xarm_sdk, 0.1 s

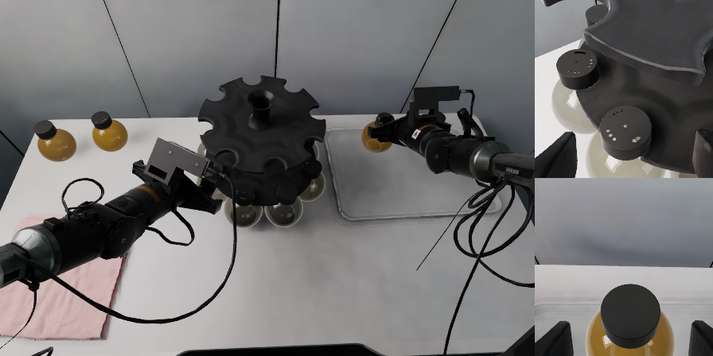R 507 -292 135, 83 4 -56, 5 -100 0, 63. L 350 120 178, 75 -40 -53, -49 -87 -3, 63. Camera 1 16 687, 55 -3 -84, -3 -100 2
right.set_servo_cartesian([507.2, -292.4, 135.4, 179.7, -56.2, 2.9])
right.set_gripper_position(535)
left.set_servo_cartesian([350.1, 120.2, 178.2, -176.4, -58.3, -32.4])
left.set_gripper_position(539)

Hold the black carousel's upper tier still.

right.set_servo_cartesian([507.2, -292.4, 135.5, 179.7, -56.2, 2.9])
right.set_gripper_position(546)
left.set_servo_cartesian([321.5, 110.3, 230.2, -178.7, -56.0, -33.0])
left.set_gripper_position(549)
